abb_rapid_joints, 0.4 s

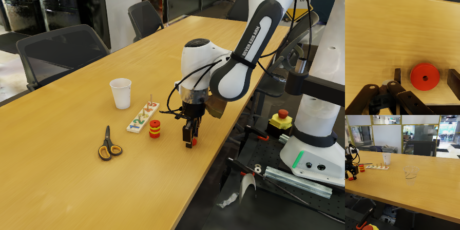R joints 1 -3 27 -159 2 157 15, 343 174 13, 0 0 -100, -18 98 0, 64. Camera 29 830 587, 43 -72 -54, -86 -52 0
MoveAbsJ [0.6,-2.7,26.8,-159.3,2.0,157.0,14.9], vmax, fine, tool0;
g_MoveTo 63.8;

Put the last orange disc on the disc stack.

MoveAbsJ [0.5,-2.8,26.9,-159.1,2.2,156.7,14.9], vmax, fine, tool0;
g_MoveTo 60.0;
